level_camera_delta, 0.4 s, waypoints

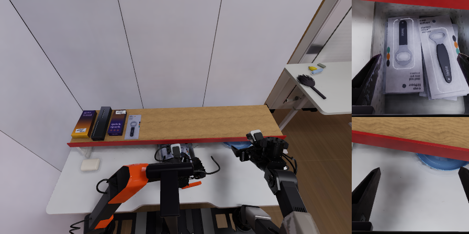R 290 635 365, -16 57 81, 98 -1 20, 92. L -13 728 361, -13 59 80, 99 0 16, 92. Camera 840, -1 77 64, 100 1 0

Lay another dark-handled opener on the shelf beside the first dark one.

R500500500500500500501 L515509497500498501501
